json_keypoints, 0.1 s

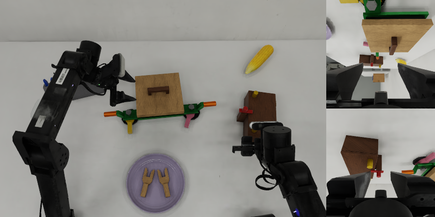R 264 -289 141, 65 -1 -76, 0 100 0, 37. L 432 101 173, 7 -73 -68, 100 9 0, 69. Camera -18 -20 885, 47 2 -88, 1 -100 -2
{"right": {"points": [185.8, -288.0, 232.6, 263.5, -317.3, 141.4, 263.8, -259.9, 141.2]}, "left": {"points": [423.7, 189.0, 253.9, 476.3, 105.2, 172.7, 387.4, 97.2, 172.4]}}

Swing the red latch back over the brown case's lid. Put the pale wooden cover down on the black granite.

{"right": {"points": [185.9, -288.0, 232.7, 263.6, -317.7, 141.4, 263.8, -259.6, 141.2]}, "left": {"points": [422.8, 188.9, 252.8, 474.4, 105.5, 170.5, 385.2, 97.7, 171.1]}}
